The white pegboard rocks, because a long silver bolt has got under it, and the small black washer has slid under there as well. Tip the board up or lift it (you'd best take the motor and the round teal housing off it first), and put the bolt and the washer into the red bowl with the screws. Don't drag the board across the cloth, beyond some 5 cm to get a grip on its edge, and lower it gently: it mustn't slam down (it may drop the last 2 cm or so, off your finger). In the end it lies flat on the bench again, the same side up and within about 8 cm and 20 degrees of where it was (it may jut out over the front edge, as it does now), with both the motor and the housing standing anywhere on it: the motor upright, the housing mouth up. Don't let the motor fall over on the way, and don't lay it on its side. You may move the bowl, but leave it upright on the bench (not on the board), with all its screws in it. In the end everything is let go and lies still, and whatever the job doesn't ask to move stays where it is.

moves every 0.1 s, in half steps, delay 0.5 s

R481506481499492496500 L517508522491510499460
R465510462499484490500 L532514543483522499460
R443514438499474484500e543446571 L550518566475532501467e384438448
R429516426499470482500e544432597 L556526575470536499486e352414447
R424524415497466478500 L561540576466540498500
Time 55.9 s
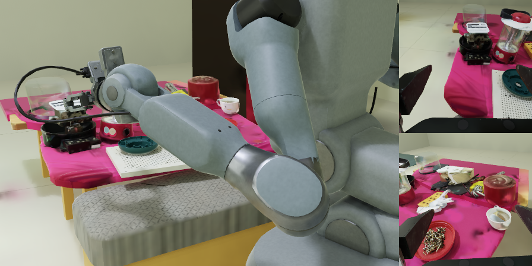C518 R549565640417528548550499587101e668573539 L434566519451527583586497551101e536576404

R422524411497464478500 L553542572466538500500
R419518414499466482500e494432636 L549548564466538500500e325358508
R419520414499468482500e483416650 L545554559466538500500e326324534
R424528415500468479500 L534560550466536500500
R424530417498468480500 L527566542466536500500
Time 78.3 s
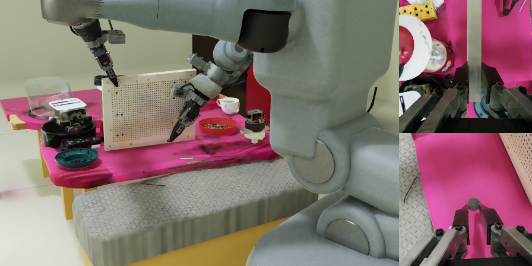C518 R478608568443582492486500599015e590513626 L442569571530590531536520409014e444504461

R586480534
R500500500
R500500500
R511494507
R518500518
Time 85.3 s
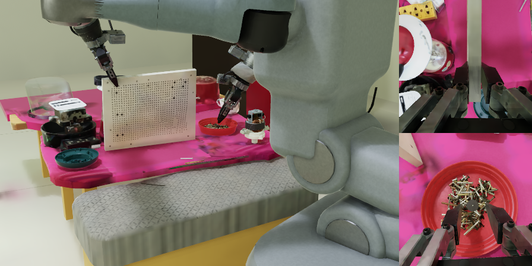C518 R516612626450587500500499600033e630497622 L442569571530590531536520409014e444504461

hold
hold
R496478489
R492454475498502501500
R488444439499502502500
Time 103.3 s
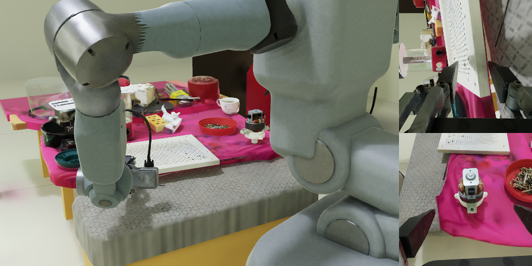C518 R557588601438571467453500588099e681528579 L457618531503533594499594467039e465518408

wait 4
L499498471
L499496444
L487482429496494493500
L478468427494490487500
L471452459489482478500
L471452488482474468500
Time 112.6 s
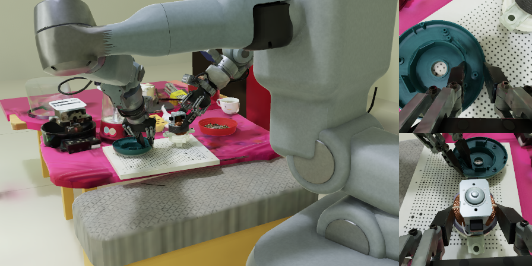C518 R482601576437570466452500588053e607508627 L464613564513582555597500476023e448521437

R506510506
R505508503
R502504501
hold
hold
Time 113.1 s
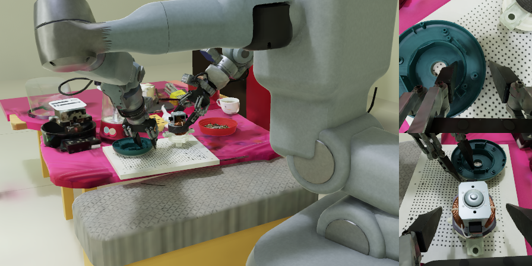C518 R482601576437570467453499588084e606508627 L464613564513583555597500476041e448520438

hold
hold
R519480509 L497474484
R537458518 L493450469
R549430525 L488420455
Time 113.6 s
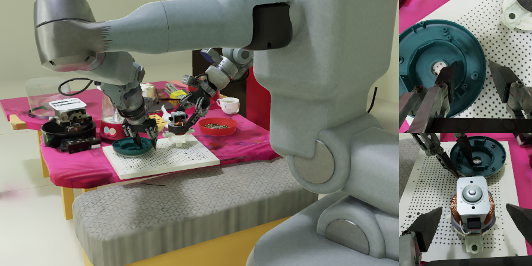C518 R482602576437571467453499588084e607507627 L464614564513583555597500476041e448519437

R556414527 L489400451
R549412525 L490398459
R539418517e575492479 L494408468
R528430510e555496483 L496428474
R519440509 L495442476
R509466503 L498470486
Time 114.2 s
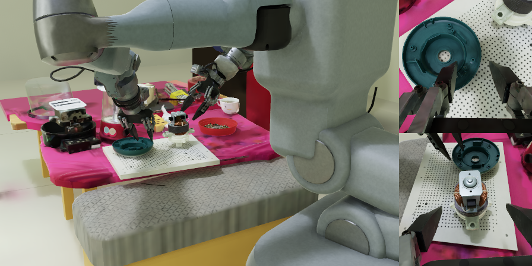C518 R491593581438571467453500588084e618504626 L462603556514583554597499477041e451515430

R500486500 L500490494
R499496496 L505502496
R499496496 L505502496
R499496496 L503502497
R499496496 L503502497
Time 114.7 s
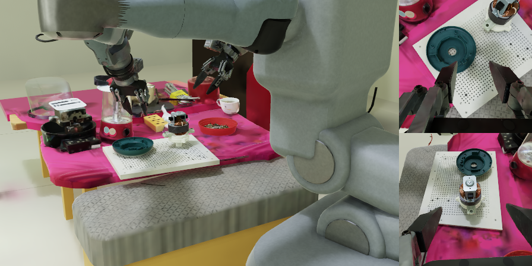C518 R500577586438571467453500588084e634501621 L460584549513582555597500476041e456505420

hold
hold
hold
hold
hold
hold
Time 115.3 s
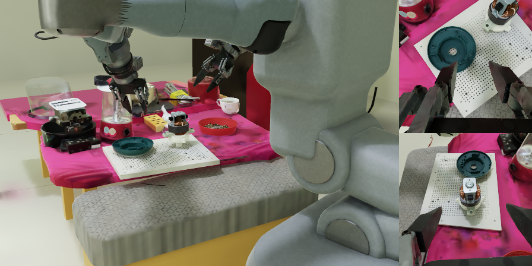C518 R500575586438571467453500588084e635501621 L460583549513583555597500476041e457504419

hold
hold
hold
hold
hold
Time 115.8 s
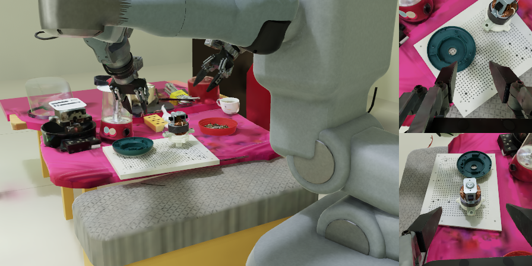C518 R500575586438571467453500588084e635501621 L460583549513583555597500476041e457504419

hold
hold
hold
hold
hold
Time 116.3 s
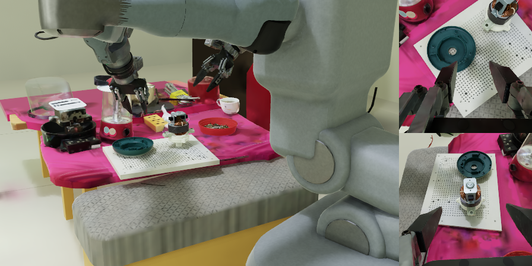C518 R500575586438571467453500588084e635501621 L460583549513583555597500476041e457504419

done
